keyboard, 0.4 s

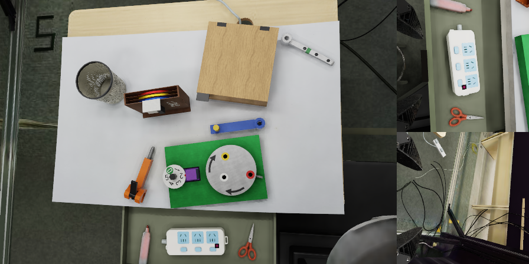R 560 670 323, -20 57 80, 97 0 24, 92. L -163 859 -317, 3 91 42, 100 0 -9, 90. Camera 865, -17 98 10, 99 17 0

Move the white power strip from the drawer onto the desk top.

L> a4 f7 w39 k2 e16 j1 x1
